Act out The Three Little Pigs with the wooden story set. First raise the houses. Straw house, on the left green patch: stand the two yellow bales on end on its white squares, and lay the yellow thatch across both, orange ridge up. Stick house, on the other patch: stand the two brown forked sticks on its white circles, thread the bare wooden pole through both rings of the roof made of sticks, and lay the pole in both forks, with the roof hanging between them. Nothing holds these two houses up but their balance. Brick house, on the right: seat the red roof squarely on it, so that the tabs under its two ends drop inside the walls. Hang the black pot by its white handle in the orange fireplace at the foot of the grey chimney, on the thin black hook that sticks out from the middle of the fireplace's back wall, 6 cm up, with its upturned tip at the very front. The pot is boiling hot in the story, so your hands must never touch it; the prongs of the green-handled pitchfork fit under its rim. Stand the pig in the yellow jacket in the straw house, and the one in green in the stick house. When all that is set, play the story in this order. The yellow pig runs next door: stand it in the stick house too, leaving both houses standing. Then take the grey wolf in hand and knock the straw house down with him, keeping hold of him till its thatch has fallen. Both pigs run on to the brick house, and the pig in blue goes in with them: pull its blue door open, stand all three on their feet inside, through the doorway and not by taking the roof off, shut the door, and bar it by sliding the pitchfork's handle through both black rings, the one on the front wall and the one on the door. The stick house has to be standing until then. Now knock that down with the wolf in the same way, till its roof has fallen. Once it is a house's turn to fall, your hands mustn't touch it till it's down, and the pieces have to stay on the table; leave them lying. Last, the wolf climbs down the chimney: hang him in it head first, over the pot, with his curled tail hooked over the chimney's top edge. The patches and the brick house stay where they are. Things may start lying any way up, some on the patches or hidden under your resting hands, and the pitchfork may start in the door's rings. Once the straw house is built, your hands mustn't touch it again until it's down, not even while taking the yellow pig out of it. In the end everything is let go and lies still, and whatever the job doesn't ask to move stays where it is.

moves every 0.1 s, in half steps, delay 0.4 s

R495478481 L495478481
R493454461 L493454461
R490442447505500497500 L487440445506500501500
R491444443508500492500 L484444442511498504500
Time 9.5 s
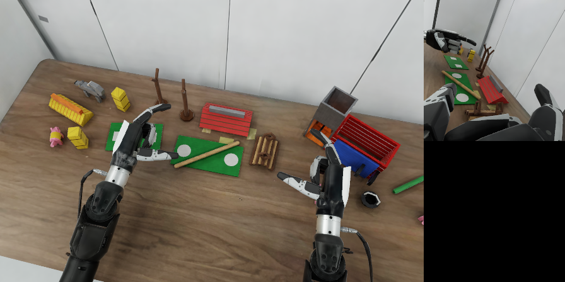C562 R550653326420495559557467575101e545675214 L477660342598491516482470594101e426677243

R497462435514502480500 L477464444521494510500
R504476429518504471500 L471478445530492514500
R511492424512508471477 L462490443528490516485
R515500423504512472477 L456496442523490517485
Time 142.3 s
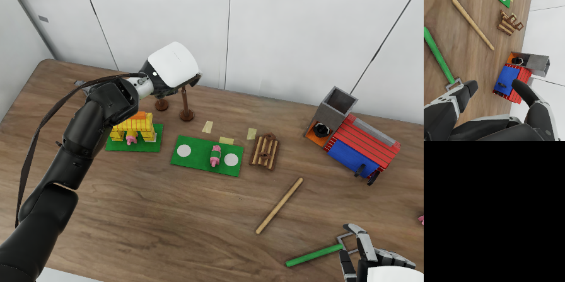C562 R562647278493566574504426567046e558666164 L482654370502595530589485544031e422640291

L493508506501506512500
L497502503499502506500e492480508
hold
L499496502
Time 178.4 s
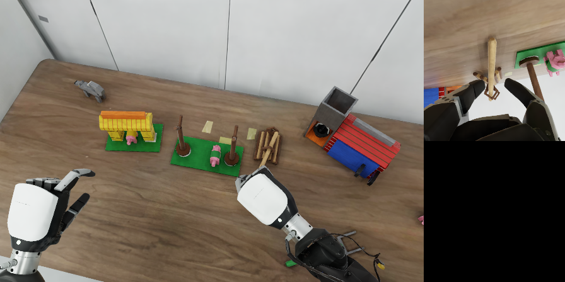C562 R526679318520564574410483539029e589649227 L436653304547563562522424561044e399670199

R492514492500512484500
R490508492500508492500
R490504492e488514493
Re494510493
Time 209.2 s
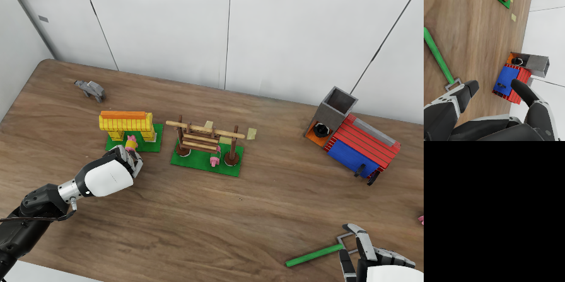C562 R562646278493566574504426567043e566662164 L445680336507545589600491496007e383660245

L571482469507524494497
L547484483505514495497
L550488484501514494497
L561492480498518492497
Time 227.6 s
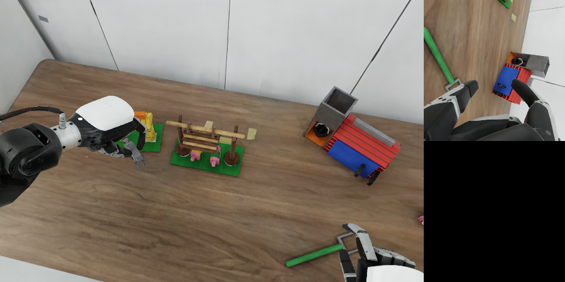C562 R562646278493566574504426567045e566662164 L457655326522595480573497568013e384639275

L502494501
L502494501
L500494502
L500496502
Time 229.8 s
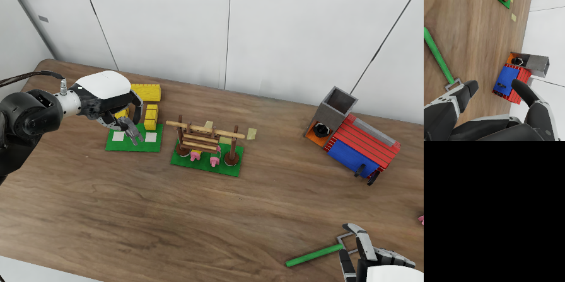C562 R562646278493566574504426567045e566662164 L452654344523595479572498570013e388634281

L497498513
L499498506
hold
hold
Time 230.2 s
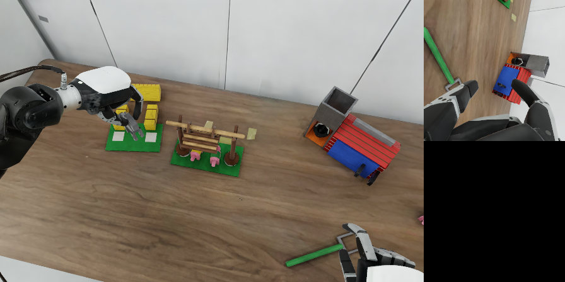C562 R562646278493566574504426567045e566662164 L451654347522595479572498570013e388632283

hold
L509488475
L515476451
L520474438501504498500
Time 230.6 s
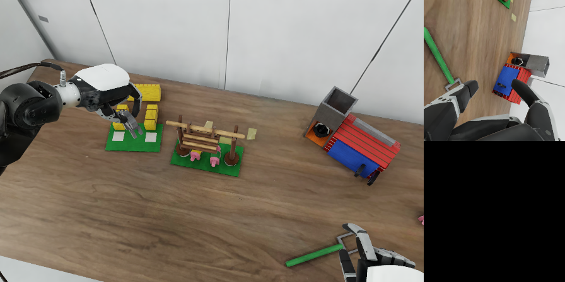C562 R562646278493566574504426567045e566662164 L451654347523595479572498570013e388632283

L516478437503506495500
L507496435511514495500
L502510430519522494500
L497528425518522498500
L492540422513518503500
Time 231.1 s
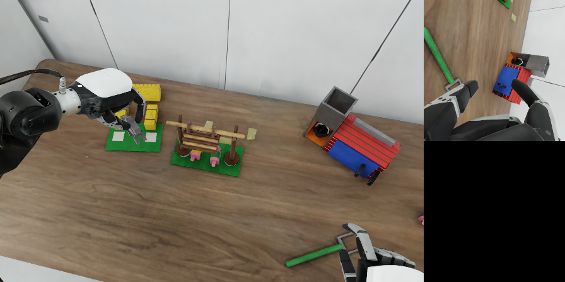C562 R562646278493566574504426567045e566662164 L455649338524595480574495568013e385633280

L490544422512516507500
L492530446507510504500
L492530446506508507500
L493534442508508508500
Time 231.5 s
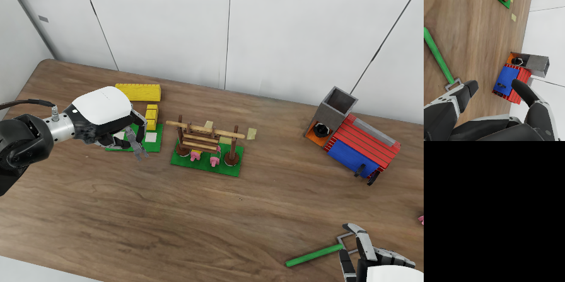C562 R562646278493566574504426567045e566662164 L456652325524596488582487556013e380637272

L495540427509510510500
L496532446506506507500
L498534445504506507500
L494534448508504508500
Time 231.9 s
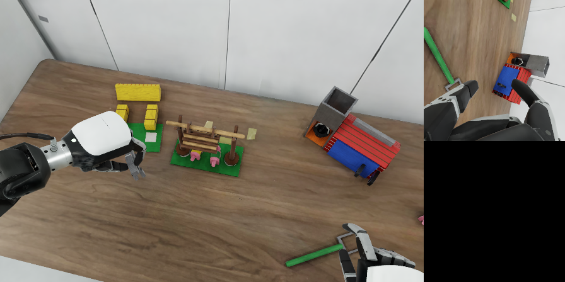C562 R562646278493566574504426567045e566662164 L455657315519598494586487549013e375640264

L496534446506506507500
L498532449503506505500
L497526462503504505500e501524467
L499522469503502505500e505526470
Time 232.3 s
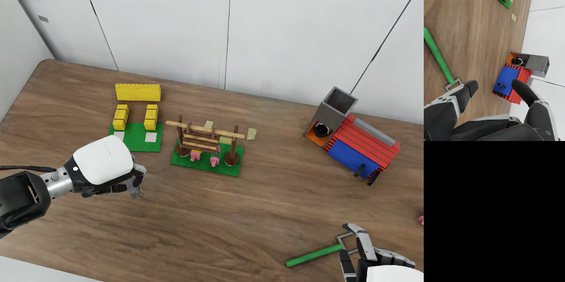C562 R562646278493566574504426567045e566662164 L454662306512599500589489545013e373643258

L498520476505500505500
L500518482505500503500
L502518481503500503500
L500516482503500503500
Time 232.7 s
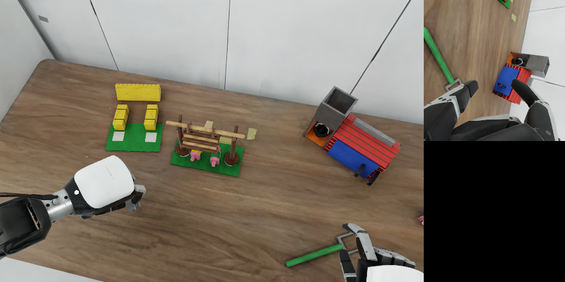C562 R562646278493566574504426567045e566662164 L454667299508600503590491542013e372646252

L500514482505500503500
L498516484505500503500
L501514485
L502508489
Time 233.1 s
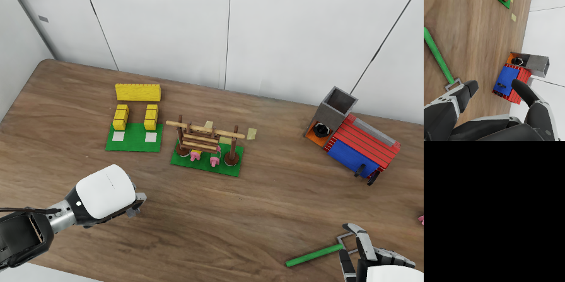C562 R562646278493566574504426567045e566662164 L453670297505599509590492542013e372649248

L501502496
hold
hold
L500506498500504500500
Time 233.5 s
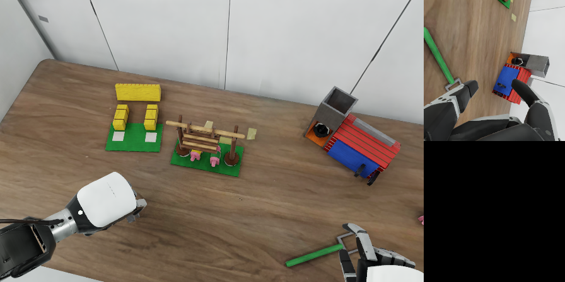C562 R562646278493566574504426567045e566662164 L453672295504599509590492542013e372650246

L500512498
L498512499
L498514499498502500500
L498512500498504500500
L496512499
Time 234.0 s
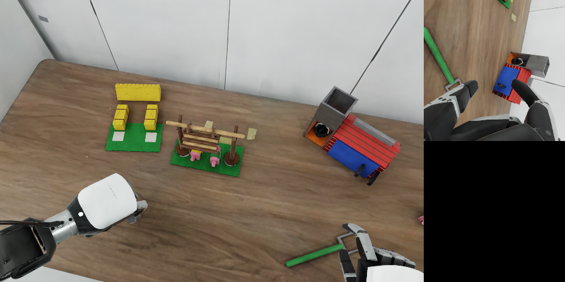C562 R562646278493566574504426567045e566662164 L454672295505599510591491540013e372650245

L496510499499502502500
L496508499500502500514
L498504500500502500513
L496504499499500502505
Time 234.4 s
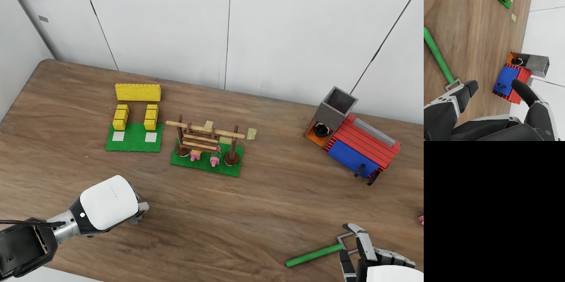C562 R562646278493566574504426567045e566662164 L454674295505599510592492539013e372650244

L496502501
L496502501
hold
L499498496500500500524
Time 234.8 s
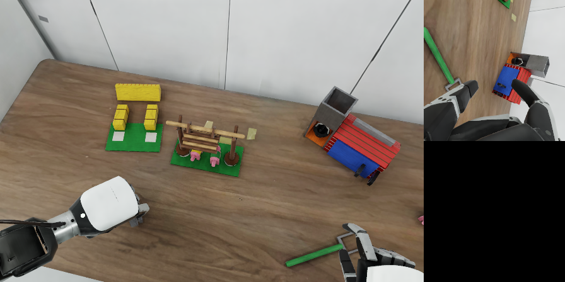C562 R562646278493566574504426567045e566662164 L454675294506599509592491537015e372650244

L503494493500500500524
L503496493500500500514
L501498498500500500505
hold
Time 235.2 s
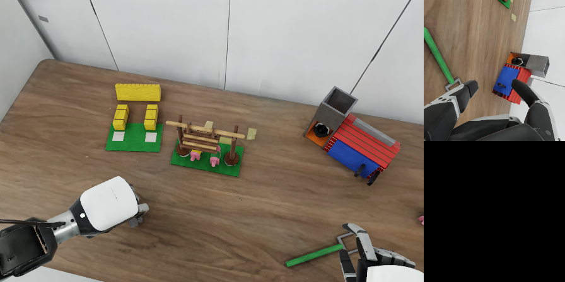C562 R562646278493566574504426567045e566662164 L454675295505599510592492537025e372650244

hold
R504506509498498490500 L501478496
R509512521495496481500 L502456489
R514518534493494471500e512510534 L504442491501500496500
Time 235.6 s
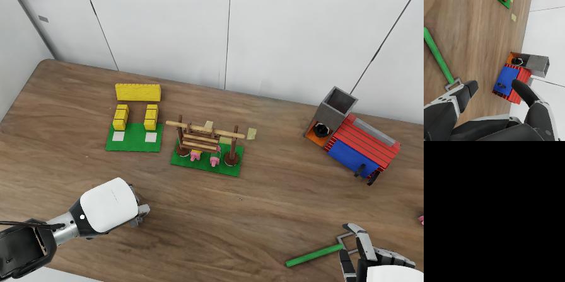C562 R562646278493566574504426567045e567662164 L454674294505599510593492537035e371649244

R518520541492492465500e514512542 L505442497503498493500
R523520546492494465500 L501460504502496483500
R526520549491494463500 L497474507502496473500
R522520552489494463496 L486486509501490467500
R522522552488494464500 L478494509501484467500e489518416
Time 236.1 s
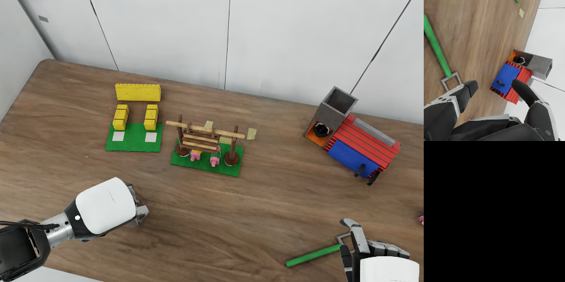C562 R563650282502570571488429570045e570662168 L454667291506600507592491538035e370648245

R520522553488494464493 L476496510501478469505e502528411
R522522552489494461494 L477496507501476469505
R523522554489496461492 L478494509503474470506
R523522554488496464495 L474494512504472472505
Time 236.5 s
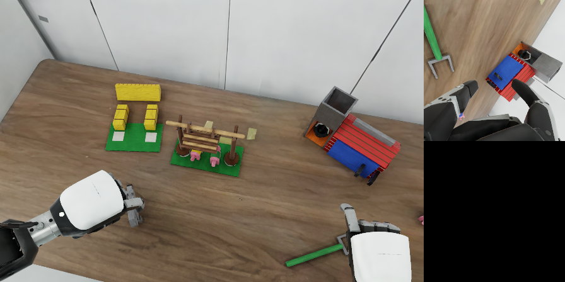C562 R568656292520573566468441574045e576661178 L454661294529595512585469542035e368648236

R521522555488496464492 L474494512504470472506
R523520554487496462495 L473492515506470472505
R522522552488496464493 L473490515506470472506
R522520552488496464495 L471490515506470474506
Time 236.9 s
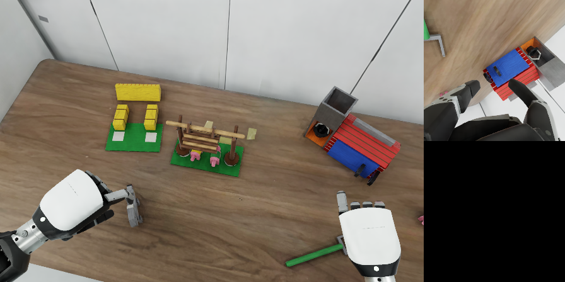C562 R572661300534571561455455577035e582660187 L451659295543588520572453552038e370653224

R524522552486496464500 L471490515508470473505e564544438
R523520548486496466500 L472490513509470475500e571544442
R516510533491498478500 L481494508504480483500
R513506528494500481500 L485494506503484485500
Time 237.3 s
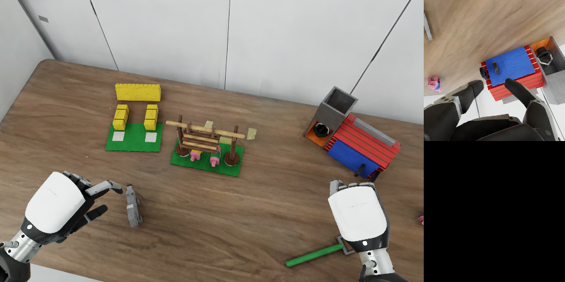C562 R576667309550566556444475579024e587657197 L447656298553578534551439560042e377659213

R514508525493500479500e520476534 L481492508505484487500
R514510524492500481500e522472534 L481492508505484487500e546522475
R515506521494500483500 L483496508506486490500e544520477
R512500516497500488500 L489498505504490493500
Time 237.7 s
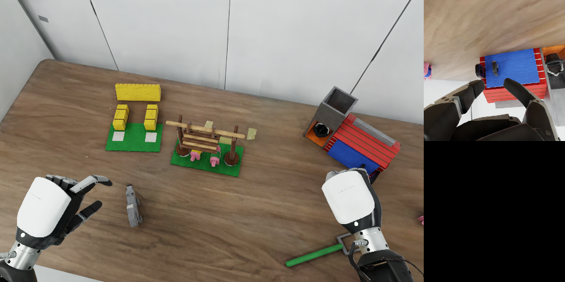C562 R579671316561560552440492580024e590654205 L443654301557568546533430563042e387665204

R509500512498500490500 L491498504503492493500
R511502512498502490500 L491496504503492493500
R511506514495502489500 L489494505504490493500
R509508514495502489500e513480522 L489496505504490493500
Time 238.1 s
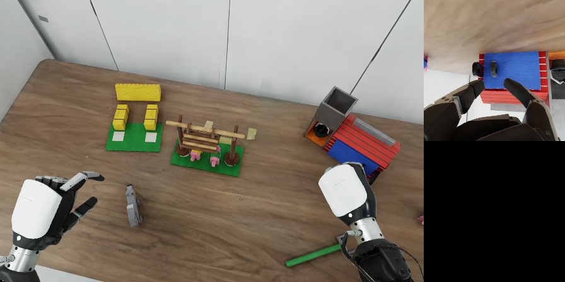C562 R581673319566556550439500580024e592652209 L441653302558563552524426563042e392667202

R507506511496500491500e515478519 L489498505503492495500
R506500507497500495500 L492500502e523508493
R505496505 L494500501e519506494
R505494503 L496500501
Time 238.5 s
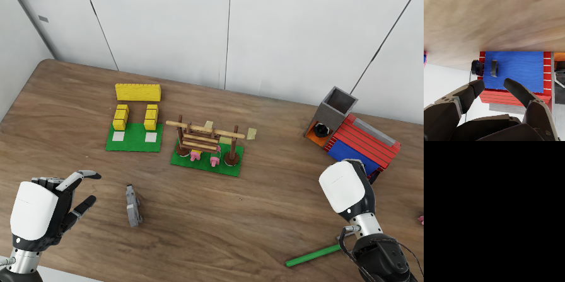C562 R582675321570553548440506580024e593650212 L440652302558559556518424562042e395669200

R502496501
R504498501
hold
hold
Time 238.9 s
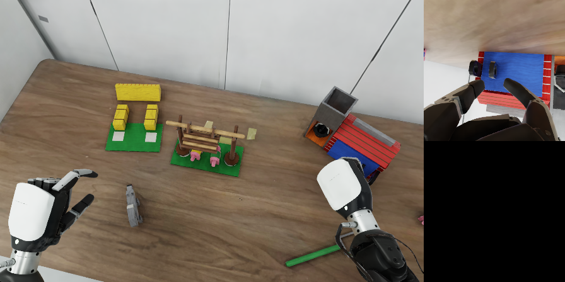C562 R583675322571552548440508580024e594649214 L439651303558558558515423562042e398670199

hold
hold
R512508506
R521516512
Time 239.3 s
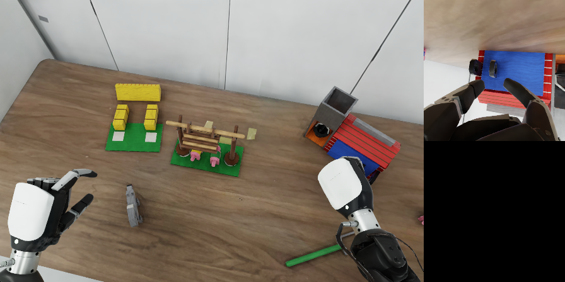C562 R584675322571552547441508580024e594648214 L439651303557558558516423562042e398670199

R521516512
R515510513
R511506512502500500500
R509506510
R507506511
R507506511
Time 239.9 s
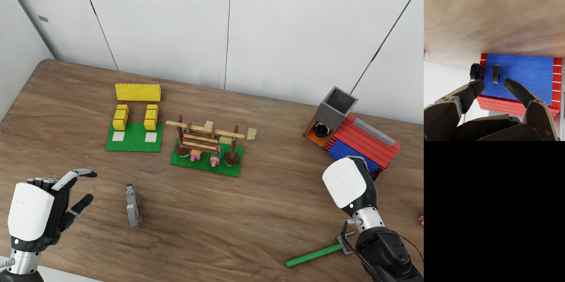C562 R588677323572552546441510581024e594648215 L439651303557558558516423562042e398670199

R504504507
R499500506502500500490
R497498507502500500490
R495498505
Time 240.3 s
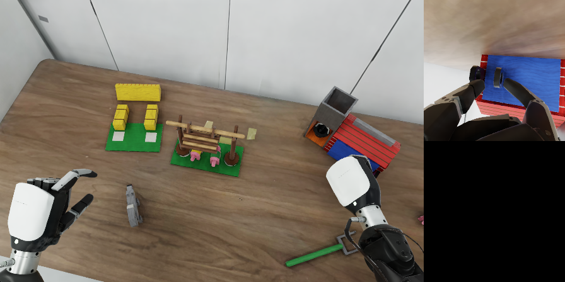C562 R590679325572552545442510581024e594648216 L439651303557558558516423562042e398670199

R499498504
R499498504502498500495
R499498504502498500495
hold
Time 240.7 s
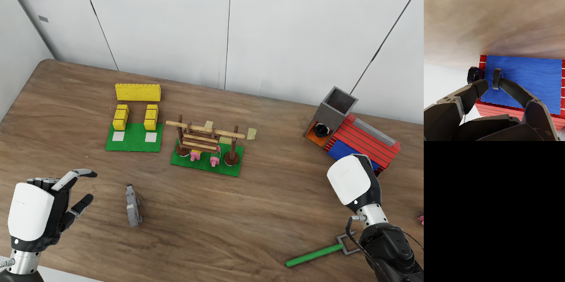C562 R591679325572552545442509581014e594648217 L439651303557558558516423562043e398670199

hold
hold
hold
hold
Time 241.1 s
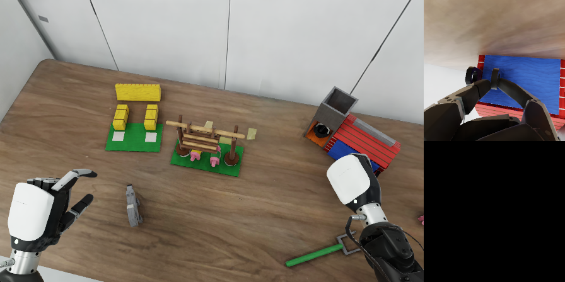C562 R591679326572552546442509581008e594648217 L439651303557558558516423562043e398670199

hold
R498498499501506498500
R493500496501512498500
R488500493500516500500
R486500493500516502500
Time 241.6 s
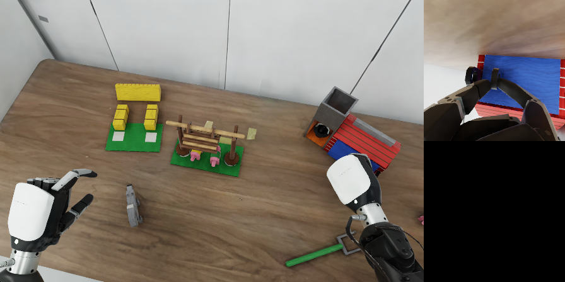C562 R591679326572552546442509581008e593648217 L439651303557558558516423562043e398670199

R486500493500516502500
R487498495500516502500
R485498495502516501500
R485500495502516501500
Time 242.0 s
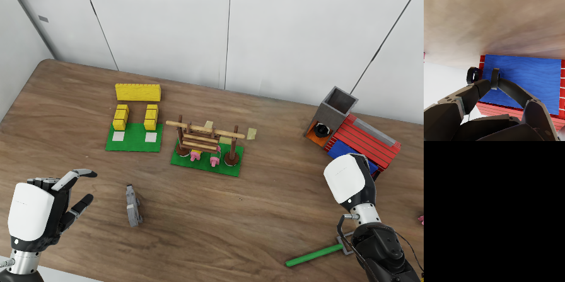C562 R589679325576551540449510585008e591650217 L439651303557558558516423562043e398670199

R485500495500516502500
R485500495500516502500
R485500495500514502500
R485500495500514502500
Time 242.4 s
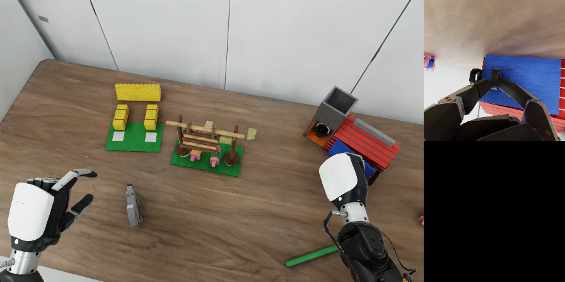C562 R587679324580551532458509590008e587654219 L439651303557558558516423562043e398670199

R485500495500516502500
R485500495500516502500
R485500495500516502500
R483500498500516502500
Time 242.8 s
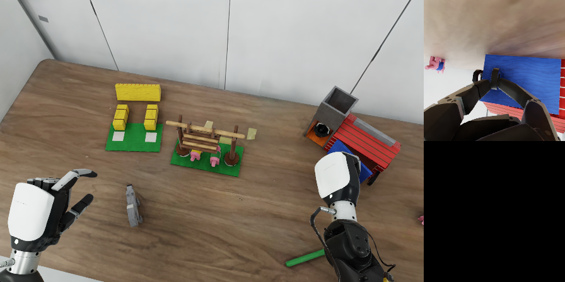C562 R585679324583551524467509594008e583657221 L439651303557558558516423562043e398670199

R485500497500516502500
R483500498500514502500
R483500498500516502500
R485498497500516502500
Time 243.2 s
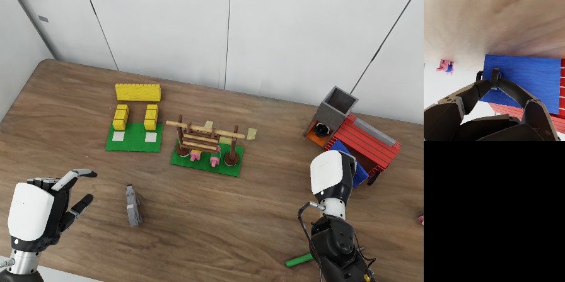C562 R583679323585551515477509597008e578660223 L439651303557558558516423562043e398670199

R485498499500516502500
R484500500500516502500
R485500499500516502500
R485500499500516502500
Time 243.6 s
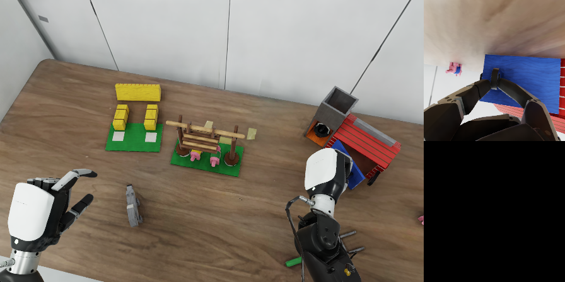C562 R581679323586551507487508599008e572662227 L439651303557558558516423562043e398670199

R484500500500516502500
R486498501500516500500
R486500501500516500500e446514517
R486498501500516502500e440516514
